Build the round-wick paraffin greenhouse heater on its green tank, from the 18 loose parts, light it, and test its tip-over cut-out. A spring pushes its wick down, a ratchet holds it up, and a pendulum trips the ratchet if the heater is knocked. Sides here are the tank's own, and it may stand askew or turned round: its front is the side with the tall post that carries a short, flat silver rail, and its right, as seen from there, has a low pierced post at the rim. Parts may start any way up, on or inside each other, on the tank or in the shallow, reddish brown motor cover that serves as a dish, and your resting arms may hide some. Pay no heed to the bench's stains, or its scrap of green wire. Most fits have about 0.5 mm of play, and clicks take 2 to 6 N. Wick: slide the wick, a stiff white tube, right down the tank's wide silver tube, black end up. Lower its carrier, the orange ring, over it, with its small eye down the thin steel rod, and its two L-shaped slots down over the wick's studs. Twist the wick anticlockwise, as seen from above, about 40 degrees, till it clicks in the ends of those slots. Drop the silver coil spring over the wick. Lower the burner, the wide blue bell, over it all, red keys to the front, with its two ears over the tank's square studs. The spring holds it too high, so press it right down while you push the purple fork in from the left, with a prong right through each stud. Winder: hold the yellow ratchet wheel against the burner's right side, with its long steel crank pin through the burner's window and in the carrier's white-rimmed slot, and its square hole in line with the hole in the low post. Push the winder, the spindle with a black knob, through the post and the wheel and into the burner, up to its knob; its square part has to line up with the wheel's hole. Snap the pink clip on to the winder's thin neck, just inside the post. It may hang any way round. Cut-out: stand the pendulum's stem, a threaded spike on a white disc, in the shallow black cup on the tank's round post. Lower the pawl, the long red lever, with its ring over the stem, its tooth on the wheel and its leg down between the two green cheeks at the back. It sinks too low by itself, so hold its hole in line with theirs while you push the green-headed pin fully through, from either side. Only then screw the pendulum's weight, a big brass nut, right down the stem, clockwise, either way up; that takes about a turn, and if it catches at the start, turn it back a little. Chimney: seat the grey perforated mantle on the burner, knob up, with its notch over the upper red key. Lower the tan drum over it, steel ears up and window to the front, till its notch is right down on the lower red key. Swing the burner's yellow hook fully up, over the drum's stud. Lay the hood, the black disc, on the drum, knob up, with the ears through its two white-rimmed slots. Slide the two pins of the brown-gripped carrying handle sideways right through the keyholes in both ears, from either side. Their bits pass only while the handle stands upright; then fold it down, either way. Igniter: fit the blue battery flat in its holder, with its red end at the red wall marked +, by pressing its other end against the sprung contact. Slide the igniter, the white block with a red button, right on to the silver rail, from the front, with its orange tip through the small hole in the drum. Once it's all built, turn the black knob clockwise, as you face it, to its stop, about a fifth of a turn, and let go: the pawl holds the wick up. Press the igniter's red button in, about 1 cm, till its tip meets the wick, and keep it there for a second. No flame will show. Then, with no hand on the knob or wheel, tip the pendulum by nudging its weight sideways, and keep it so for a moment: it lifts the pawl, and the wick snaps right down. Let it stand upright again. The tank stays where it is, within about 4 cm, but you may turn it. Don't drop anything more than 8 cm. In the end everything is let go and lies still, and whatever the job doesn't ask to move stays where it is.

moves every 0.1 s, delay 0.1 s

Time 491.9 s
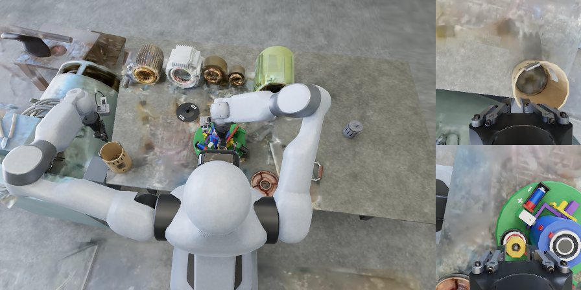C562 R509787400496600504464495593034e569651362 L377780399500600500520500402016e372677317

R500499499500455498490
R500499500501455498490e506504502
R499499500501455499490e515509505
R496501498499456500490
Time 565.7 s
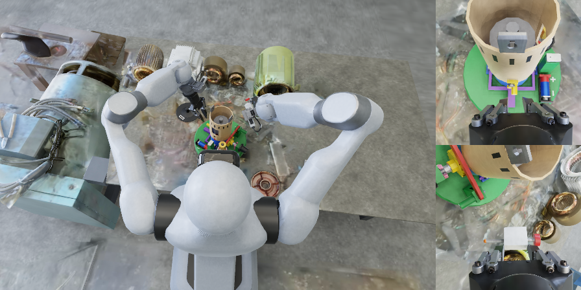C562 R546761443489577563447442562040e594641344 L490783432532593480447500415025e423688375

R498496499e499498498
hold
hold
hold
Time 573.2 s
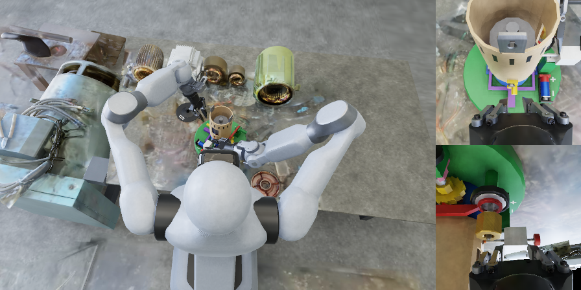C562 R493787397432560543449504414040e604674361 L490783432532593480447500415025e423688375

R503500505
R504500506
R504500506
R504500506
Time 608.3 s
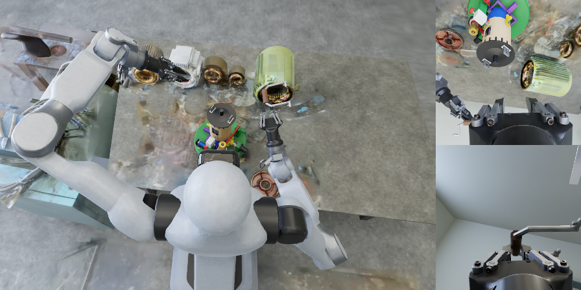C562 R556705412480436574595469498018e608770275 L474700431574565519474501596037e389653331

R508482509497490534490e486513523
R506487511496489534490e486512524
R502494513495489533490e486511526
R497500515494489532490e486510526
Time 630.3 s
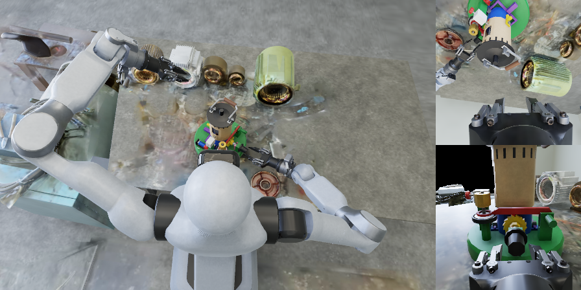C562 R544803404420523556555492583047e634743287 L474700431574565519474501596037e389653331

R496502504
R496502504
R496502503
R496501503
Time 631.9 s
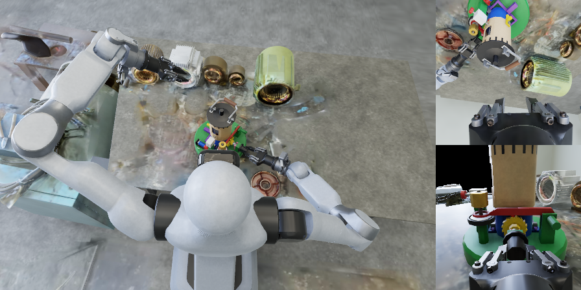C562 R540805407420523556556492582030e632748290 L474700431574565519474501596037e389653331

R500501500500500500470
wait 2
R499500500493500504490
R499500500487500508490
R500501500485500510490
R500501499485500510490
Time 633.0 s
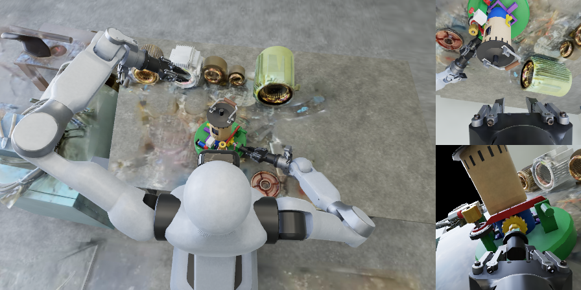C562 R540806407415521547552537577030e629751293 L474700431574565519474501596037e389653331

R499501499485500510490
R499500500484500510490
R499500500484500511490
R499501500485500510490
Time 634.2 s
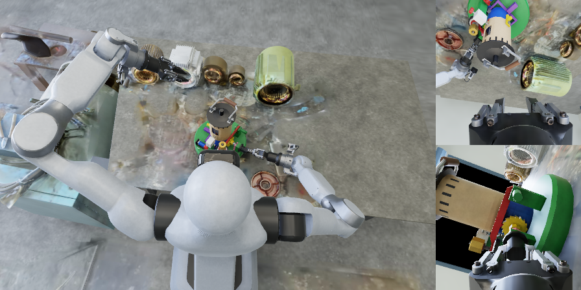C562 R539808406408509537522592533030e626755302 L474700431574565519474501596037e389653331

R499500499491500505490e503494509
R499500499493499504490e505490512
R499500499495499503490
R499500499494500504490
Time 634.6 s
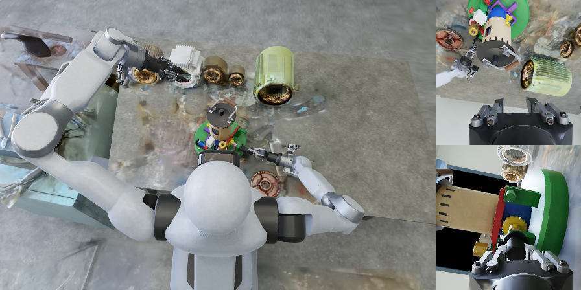C562 R539808406407506537516596524030e626754305 L474700431574565519474501596037e389653331

R499500499494500504490
R500500500500500500490
R500500500500500500490
hold
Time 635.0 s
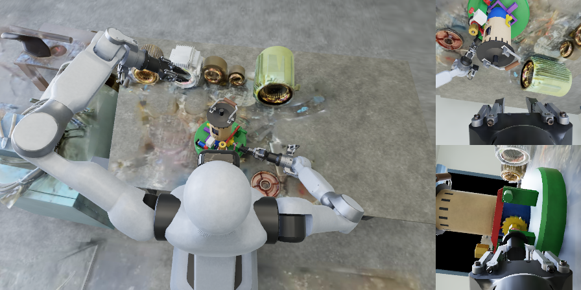C562 R539808406407505537513597520030e626754305 L474700431574565519474501596037e389653331

hold
R500500500499500500518
R500500500499500500518
R500500500500500500515
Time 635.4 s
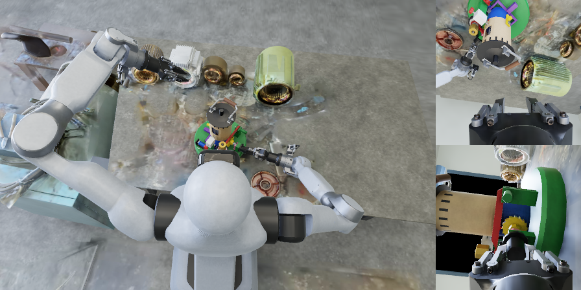C562 R539808406407505536513597519037e626754305 L474700431574565519474501596037e389653331

R500500500501500500505
hold
hold
hold
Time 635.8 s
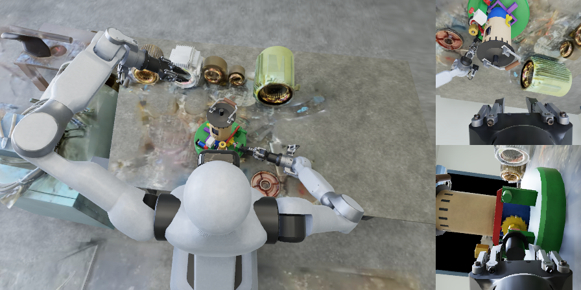C562 R539809405407505537513597519047e626754305 L474700431574565519474501596037e389653331

R504499499
R507499497
R510500497
R510501497e510484507
R509501497e510482510
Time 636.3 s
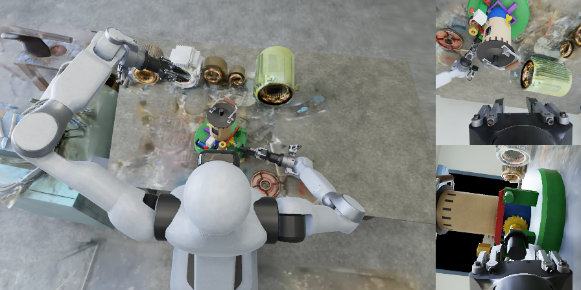C562 R541808405407504537512597520047e627752305 L474700431574565519474501596037e389653331

R508502496
R506500497
R506500499
R506500499e505489507
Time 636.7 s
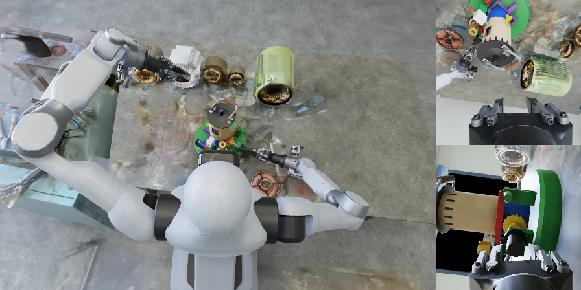C562 R544808404407505536513597519047e630748307 L474700431574565519474501596037e389653331

R506500498e506487508
R506501498
R505500498
R505500499
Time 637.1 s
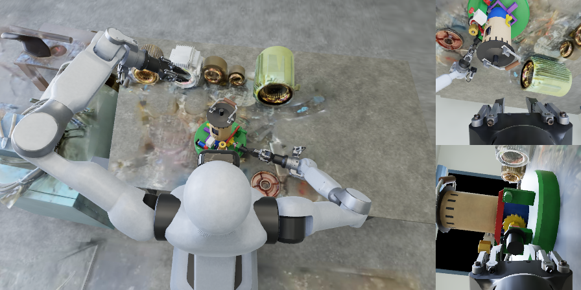C562 R546808403407505536513597519047e631744309 L474700431574565519474501596037e389653331

R505500499e504491506
R505500498e504489507
R506500498
R506500499
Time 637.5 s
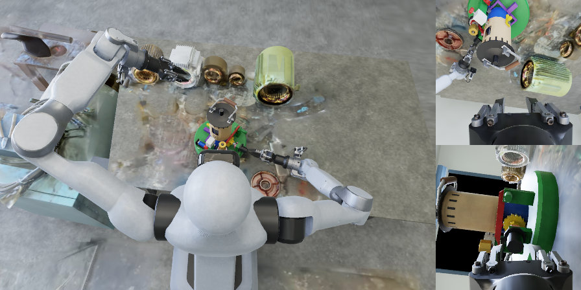C562 R547808402407505536513597519047e632742311 L474700431574565519474501596037e389653331

R506500499
R504500499
R502500500e502494505
Re502494505
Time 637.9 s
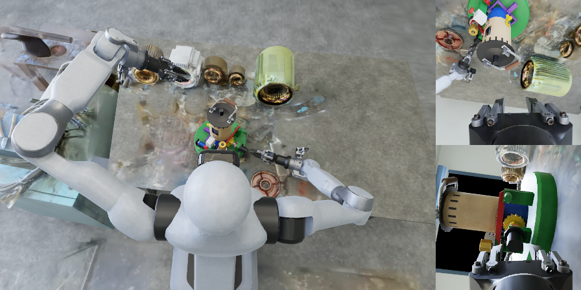C562 R549808402407505537513597519047e633742311 L474700431574565519474501596037e389653331

hold
hold
R502499501
R502499501
hold
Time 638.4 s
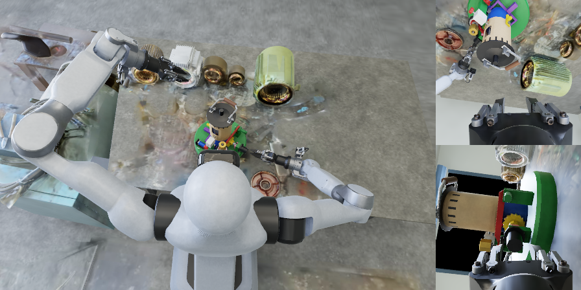C562 R549808402407505536513597519047e633740312 L474700431574565519474501596037e389653331

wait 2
L500505501e500502501
L501522502e496509504
L503546502501500501500e491519507
L506567499e487529509
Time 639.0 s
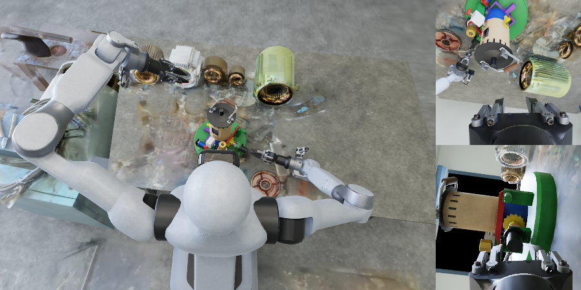C562 R549808402407505536513597519047e633740312 L474706433573565520473500596037e388656332

L510579493501500499500e484537509
L514585486502500497500e481544505
L518586476502499495500e480548500
L522580468503498493500e480550493
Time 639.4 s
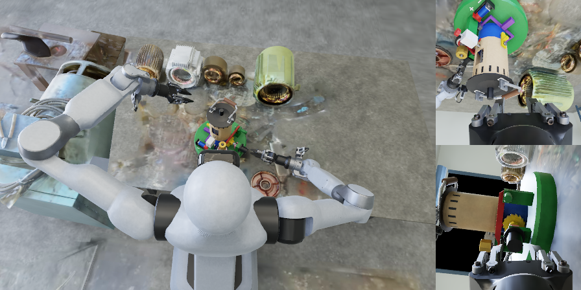C562 R549808402407505536513597519047e633740312 L478738431574562525471496596037e381671334

L524570459503496491500e480549486
L524555455504494490500e482546478
L522540452504492489500e483541472
L519524452504490487500e486534468
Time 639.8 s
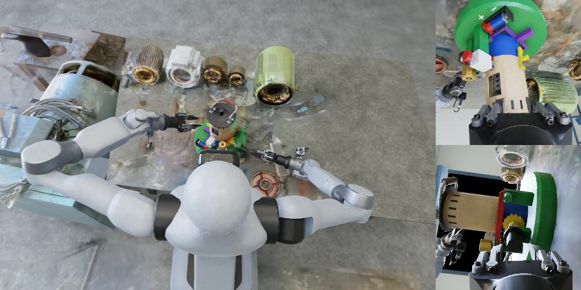C562 R549808402407505536513597519047e633740312 L485764417578550537462492592037e373690327

L514510454503489487500e488526465
L509499458503488488500e490518465
L504491465503488489500e493511467
L501488469501489490500e495506471
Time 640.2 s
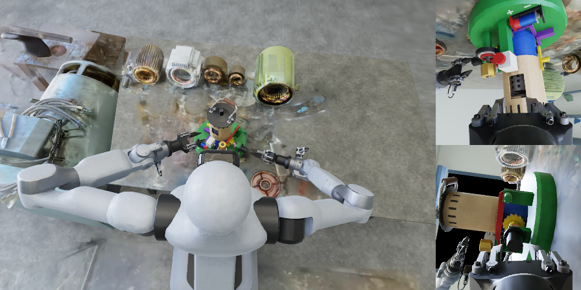C562 R549808402407505536513597519047e633740312 L488767401577533554444494583037e368700313

L498487477500491492500e496502476
L498489483500493494500e498500482
L499493490501495497500e499500490
L501497494e500500496
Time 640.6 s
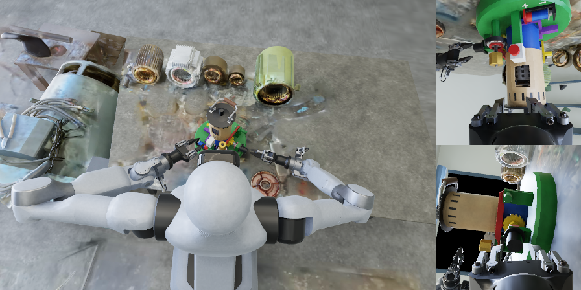C562 R549808402407505536513597519047e633740312 L486763392572525564434499575037e367701304

L501499498
hold
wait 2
L499507502e500502504
L497526504e502508516
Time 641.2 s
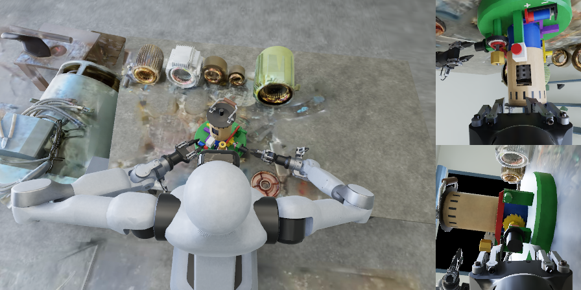C562 R549808402407505536513597519047e633740312 L487763391572524565433499574037e367703306

L496548505e505517528
L498561501e507525531
L500558496e508527527
L501540495e506519516
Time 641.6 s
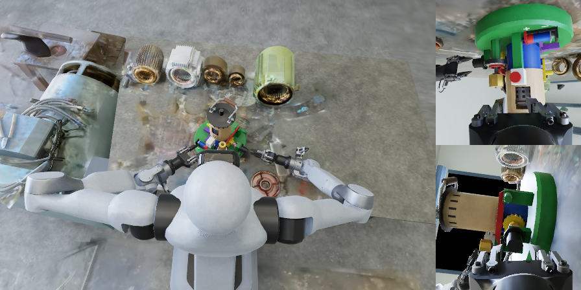C562 R549808402407505536513597519047e633740312 L486780392572523565433499575037e369708314

L500518498e503508506
L500504500
hold
hold
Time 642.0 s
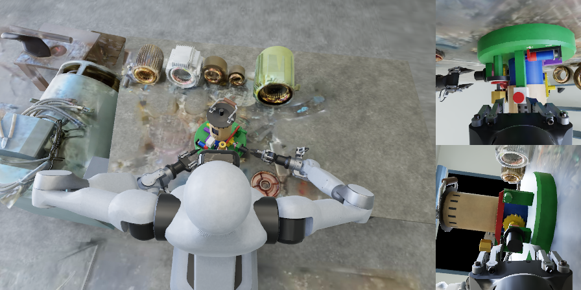C562 R549808402407505536513597519047e633740312 L486788391572525565433499574037e370713317

hold
L500500500500500500462
L500500500500500500462
L500500500500500500475
L500500500500500500495
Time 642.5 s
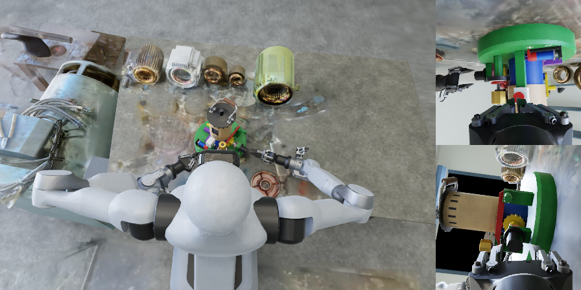C562 R549808402407505536513597519047e633740312 L486788391572525565433499574002e370713317

hold
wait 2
L502500504
L504500508
L506500510
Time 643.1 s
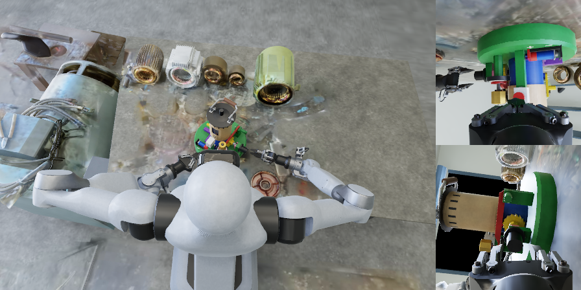C562 R549808402407505536513597519047e633740312 L487788392572525565433499574000e371713318

L506500510
L503500507
L502500506
L503500507
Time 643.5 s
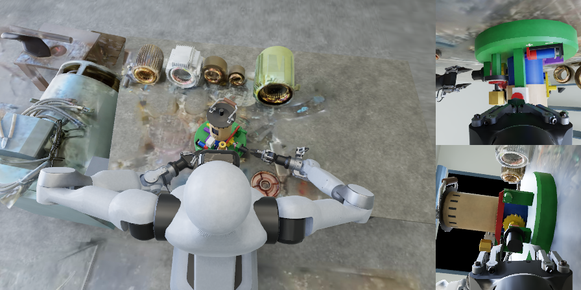C562 R549808402407505536513597519047e633740312 L489788395572524565433499574000e372715321

L504499508
L504499508
L503499506
L502499504
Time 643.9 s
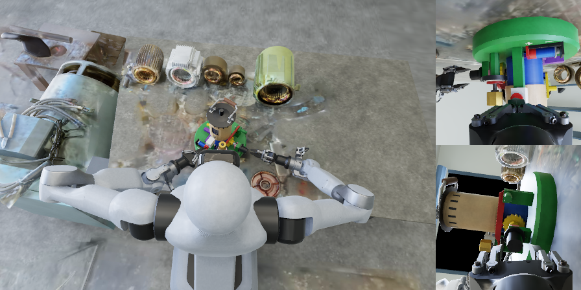C562 R549808402407505536513597519047e633740312 L491788397572525565433499574000e372716322

L501499504e500504497
L501499503e500504497
L500499502
L500499502
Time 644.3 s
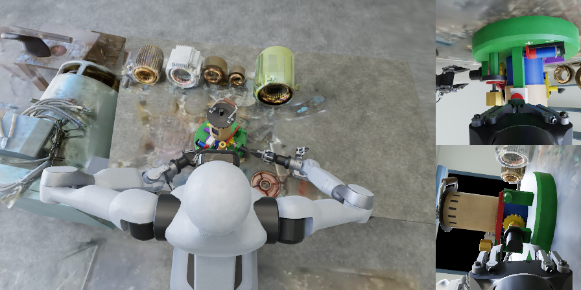C562 R549808402407505536513597519047e633740312 L491788398572525565433499574000e372717322

L500499502
L500499502
L500499502
L500499502
L500499502
L500499502
L500499502
L500499502
L500499502
L500499502
L500499502
L500499502
L500499502
L500499502
L500499502
L500499502
L500499502
L500499502
L500499502
L496499497
L493499492
L492500490
L494500491
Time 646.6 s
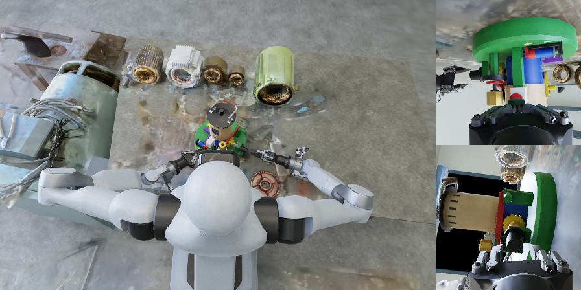C562 R549808402407505536513597519047e633740312 L489788396572524565433499574000e372716320

L496500492
L497500492
L496500492
L496501493
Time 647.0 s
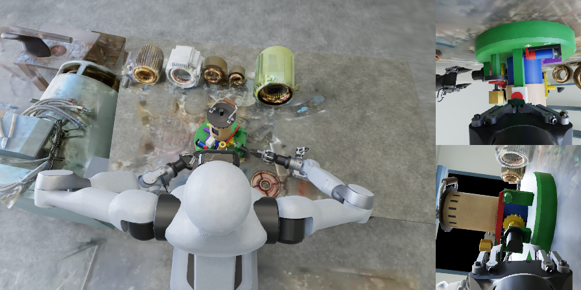C562 R549808402407505536513597519047e633740312 L487787393572524565433499574000e371714318

L497501493
L499500495
L499500498
hold
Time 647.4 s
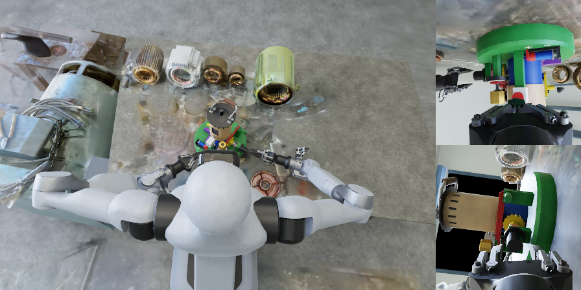C562 R549808402407505536513597519047e633740312 L486788391572524565433499574000e370714316

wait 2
L503501499e501502501
L510502498501501500500e503510504
L520503497503501499500e506520507
L526504498505499497500e510531508
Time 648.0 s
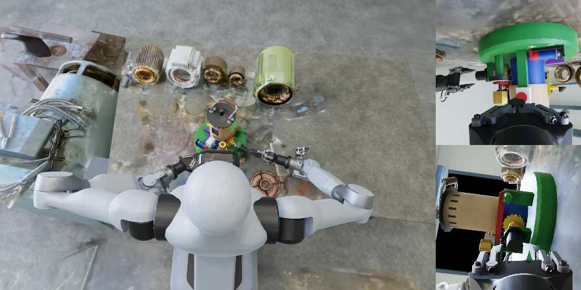C562 R549808402407505536513597519047e633740312 L489788391573523565434498575000e371717317

L530503497506498496500e513540505
L530501497506496495500e515545499
L526498500505492493500e517548491
L519497501504490493500e518548484
